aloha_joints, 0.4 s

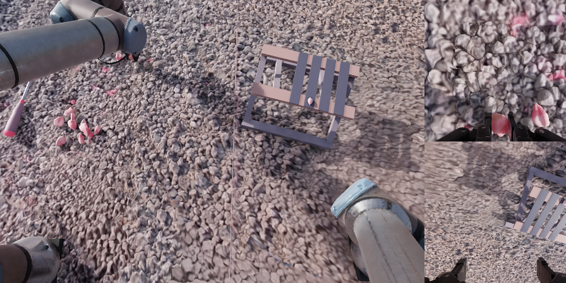R joints 44 -125 110 -94 -70 -42, 380 -539 418, 47 2 -88, -2 100 1, 88. L joints 60 -52 85 -123 -90 -10, 666 251 32, 0 0 -100, 32 95 0, 22. Camera 66 -5 764, 34 -2 -94, -3 -100 1
[1.056, -0.908, 1.485, -2.142, -1.569, -0.181, 0.25, 0.774, -2.182, 1.912, -1.636, -1.216, -0.735, 1.00]

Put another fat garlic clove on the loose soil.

[1.057, -0.897, 1.492, -2.158, -1.568, -0.180, 0.41, 0.774, -2.182, 1.912, -1.636, -1.216, -0.735, 1.00]
